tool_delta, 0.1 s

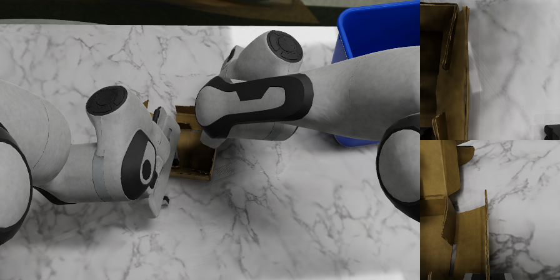R 1 921 509, -43 90 6, 24 6 97, 2. L -83 941 363, 28 95 -11, -19 -6 -98, 76. Camera 958, 0 90 43, 100 0 0

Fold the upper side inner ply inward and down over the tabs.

R505492488500500500498 L499500504500500500502
